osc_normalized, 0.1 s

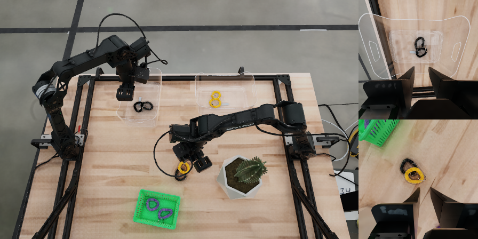R -21 -19 63, -13 24 -96, 88 48 0, 20. L 232 213 153, -2 2 -100, -100 4 2, 29. Camera -298 -3 1024, 41 2 -91, 0 -100 -2

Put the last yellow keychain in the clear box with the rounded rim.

[0.004, 0.000, 0.001, -0.003, 0.003, -0.006, 0.49, 0.000, 0.000, 0.000, 0.000, 0.000, 0.000, 0.26]
